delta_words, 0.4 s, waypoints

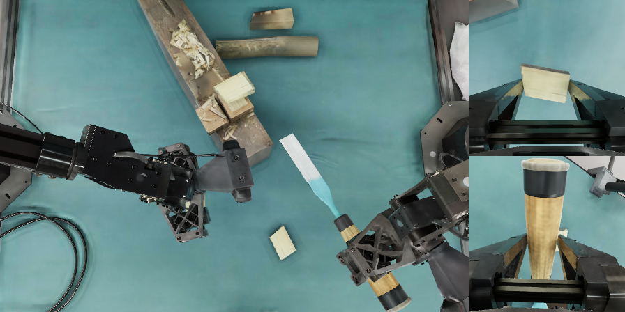R 204 618 -28, -12 93 -35, -85 -27 -45, 32. L -62 731 71, 18 98 -1, 23 -5 -97, 47. Camera 797, 1 98 19, 100 -1 0

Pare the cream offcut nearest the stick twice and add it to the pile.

R right 0 tipaway 0 close 32 L right 25 up 44 away 13 tipnear 4 ccw 18 close 44
